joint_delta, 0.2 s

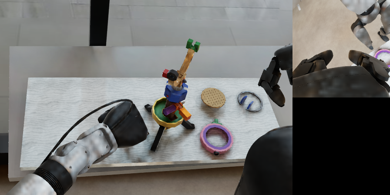R joints -89 -71 69 23 27 -15 73, 258 -177 266, -70 -3 -71, 45 76 -47, 31, tips -21 79 124, -19 117 116, -53 60 56. L joints -24 60 -43 -13 63 -10 3, 304 130 77, 45 16 -88, 33 -95 -1, 28, tips 3 64 128, 2 99 131, 42 40 58. Camera -135 202 780, 61 -16 -78, -8 -99 14

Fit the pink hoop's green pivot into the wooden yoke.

R500500500500500500500498t500499500i500500500m500500500 L507520517464479506487506t500501500i500500500
